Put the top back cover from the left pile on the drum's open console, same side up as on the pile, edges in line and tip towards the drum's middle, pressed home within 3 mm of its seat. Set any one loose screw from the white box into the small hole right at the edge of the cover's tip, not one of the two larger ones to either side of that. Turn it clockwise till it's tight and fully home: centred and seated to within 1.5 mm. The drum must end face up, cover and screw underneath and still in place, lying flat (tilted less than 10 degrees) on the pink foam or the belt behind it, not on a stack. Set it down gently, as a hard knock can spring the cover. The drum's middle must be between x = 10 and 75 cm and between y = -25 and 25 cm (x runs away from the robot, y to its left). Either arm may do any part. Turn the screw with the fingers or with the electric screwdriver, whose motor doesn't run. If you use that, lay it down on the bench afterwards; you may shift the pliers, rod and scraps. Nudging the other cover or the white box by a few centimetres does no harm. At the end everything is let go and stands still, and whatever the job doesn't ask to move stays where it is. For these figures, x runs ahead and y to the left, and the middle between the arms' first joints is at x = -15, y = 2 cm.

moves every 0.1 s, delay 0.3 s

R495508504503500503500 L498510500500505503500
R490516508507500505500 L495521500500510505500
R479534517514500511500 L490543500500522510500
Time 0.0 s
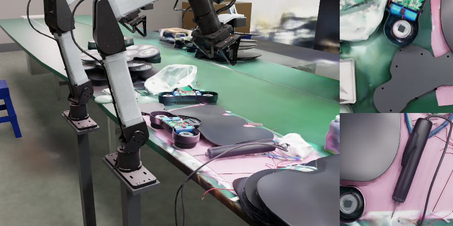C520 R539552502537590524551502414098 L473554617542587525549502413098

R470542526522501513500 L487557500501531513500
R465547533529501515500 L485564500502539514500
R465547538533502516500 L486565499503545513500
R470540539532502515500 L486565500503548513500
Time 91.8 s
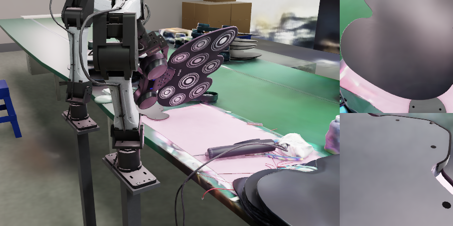C520 R489565544532579553587454516088 L481569614579540454451498413098

R500487519511500500490
R500489517509500500490
R500491515508500500490
R500494511506499500490
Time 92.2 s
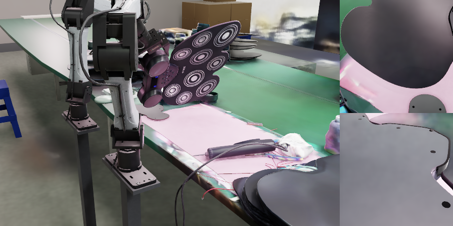C520 R490563545534576556586451513088 L481569614579540454451498413098

R500496509504500500490
R500497507503500500490
R500498507
R500497507
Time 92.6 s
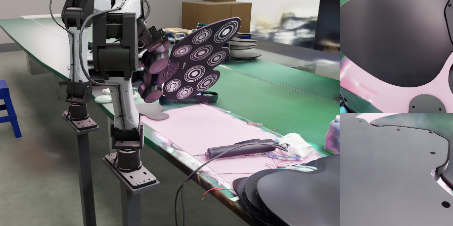C520 R491561547534573559586451511088 L481569614579540454451498413098

R500497507
R500497507
R500497507
R500497507503499500490
R500497506503500500490
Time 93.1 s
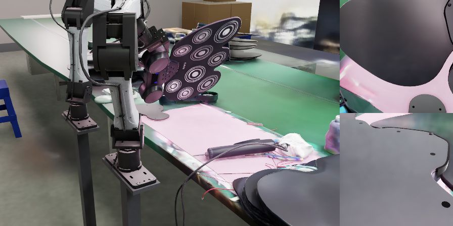C520 R491561547534573559586451511088 L481569614579540454451498413098

R500496506504500500490
R500496506504500500490
R506497499499499498490
R513498491494499495490
R523492484488498492490
R532486476483498489490
R538480468478497487490
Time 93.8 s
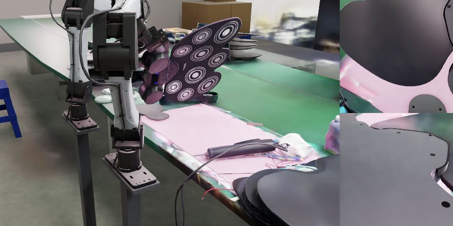C520 R491562547535573559586450512088 L481569614579540454451498413098

R539477463476495485490
R538482457472494485490
R537488452468494485490
R534497447465494486490
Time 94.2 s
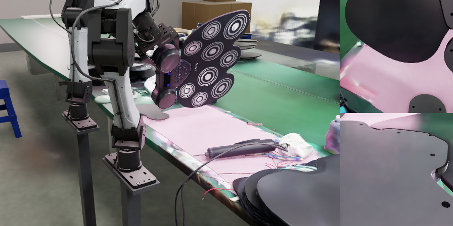C520 R502557542543578546580444521088 L481569614579540454451498413098

R531503443463494487490
R525507443464494489490
R521507445465494491490
R516506453470495493490
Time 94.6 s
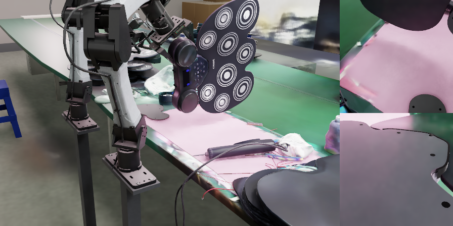C520 R513554533552580531571440536088 L481569614579540454451498413098

R512507459473496494490
R507506468480498496490
R502507474485499498490
R499508477488501500490
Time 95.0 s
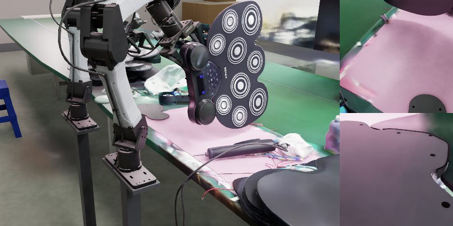C520 R520555521559580512562446556088 L481569614579540454451498413098

R498508479490502501490
R498507479491504501490
R498507479491504501490
R498506480492504501490
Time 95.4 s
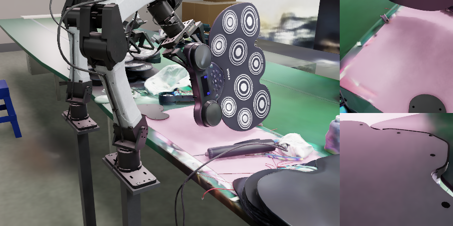C520 R521555520560579510559448562088 L481569614579540454451498413098

R497506482493503501490
R497503486495502501490
R497501491497501500490
R498500496
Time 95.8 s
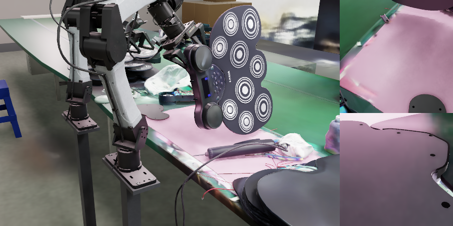C520 R522556518560580506560450563088 L481569614579540454451498413098

hold
hold
hold
R500501502
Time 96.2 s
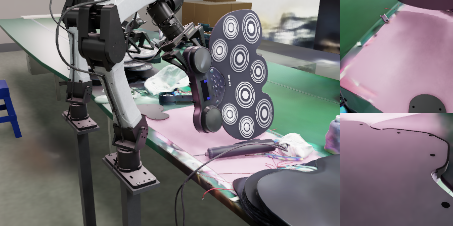C520 R521557514560580502561453564088 L481569614579540454451498413098

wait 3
R503503504500501501490
R506507507498502502490
R506511507498502502490
R505514508
R501515506498501502490
R497515505498500503490
